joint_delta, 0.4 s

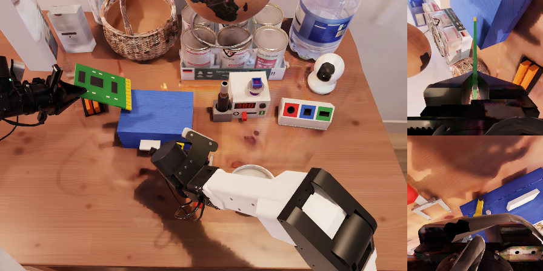R joints 51 122 74 -2 31 62, 371 53 47, 74 14 -66, 18 90 40, 24. L joints 14 104 74 -20 50 -35, 456 288 167, 60 -61 -52, -20 51 -84, 5. Camera 4 -3 778, 49 1 -87, 3 -100 1

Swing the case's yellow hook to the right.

R483494444556484481501 L383579818200071630495
